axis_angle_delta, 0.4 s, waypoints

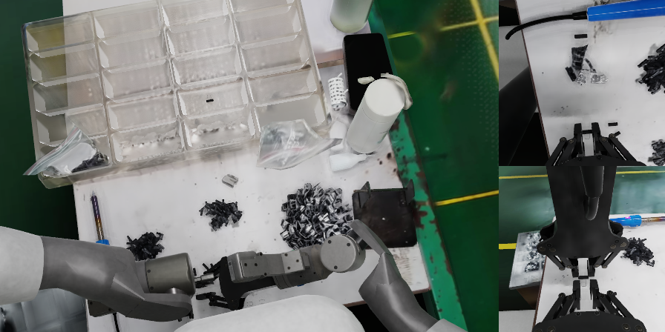R 214 79 40, -1 93 -37, 100 1 0, 13. L 213 109 37, 0 0 -100, 100 1 0, 13. Camera 105 17 1117, 28 -5 -96, -19 -98 0

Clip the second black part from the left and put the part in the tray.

right position: -2.9 -5.2 -0.5; rotation: -0.83 0.55 -0.10 0.4; gripper: 1.4
left position: 9.6 1.2 2.4; rotation: -0.08 -0.08 0.99 26.9; gripper: 0.0
